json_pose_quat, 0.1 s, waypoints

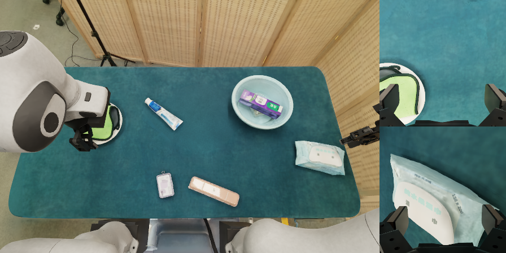R 382 -628 92, -20 57 -80, 4 -81 -59, 72. L 323 249 301, -3 0 -100, -100 -2 3, 85. Camera 128 -23 853, 37 1 -93, 4 -100 0
{"right": {"position": [0.382, -0.628, 0.092], "rotation": [0.304, -0.947, -0.049, 0.092], "gripper": 0.072}, "left": {"position": [0.323, 0.249, 0.301], "rotation": [0.013, 0.713, -0.701, -0.011], "gripper": 0.085}}

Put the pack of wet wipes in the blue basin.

{"right": {"position": [0.323, -0.692, 0.089], "rotation": [0.410, -0.910, 0.061, -0.018]}}
